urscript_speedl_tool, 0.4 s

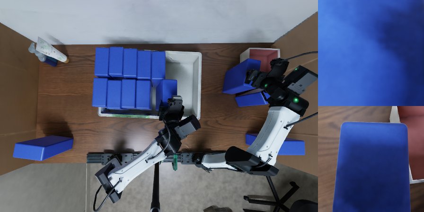R 474 605 187, 12 75 65, 98 0 -18, 92. L 48 622 53, -11 62 78, 99 17 0, 67. Camera 867, 0 100 6, 100 0 0

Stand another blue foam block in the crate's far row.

speedl(in_tool([-0.064, 0.001, 0.089, -0.02, -0.01, 0.01]), a=5) # right
rq_move(0) # right
speedl(in_tool([-0.040, -0.032, 0.041, -0.01, 0.01, 0.00]), a=5) # left
rq_move(104) # left
